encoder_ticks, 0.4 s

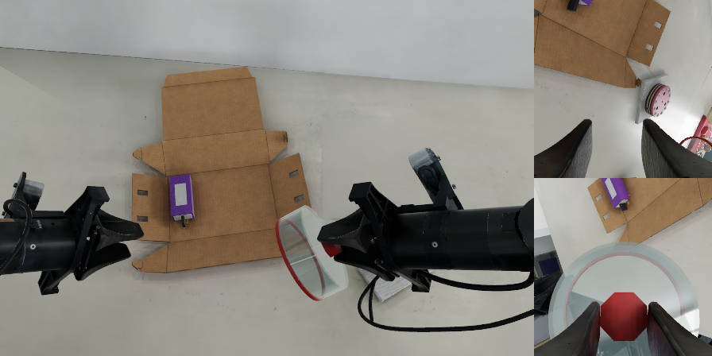R joints 13 71 -47 58 59 7, 224 -85 239, 16 76 -63, -29 -57 -77, 30. L joints 8 61 -31 -54 57 -2, 221 180 193, 39 -62 -68, 47 -50 73, 31. Camera 21 -21 713, 51 5 -86, 9 -100 0
2195,2850,1512,2707,2724,2126,30,2136,2741,1693,1429,2692,2020,31

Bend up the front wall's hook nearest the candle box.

2176,2882,1486,2596,2694,2061,19,2130,2898,1638,1550,2653,2046,32
